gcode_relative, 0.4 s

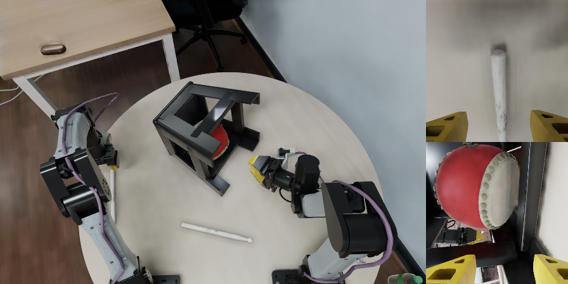R 334 -103 85, 57 78 -26, -15 -21 -97, 40. L 356 377 65, -20 -2 -98, 15 -99 -1, 44. Camera -34 17 889, 50 0 -87, -4 -100 -2

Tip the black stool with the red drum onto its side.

T1 G91 G1 X0.0 Y0.0 Z0.0 A0.0 B0.0 C0.0 S39.2
T2 G91 G1 X-0.7 Y-0.2 Z-0.6 A0.0 B0.0 C0.0 S42.5
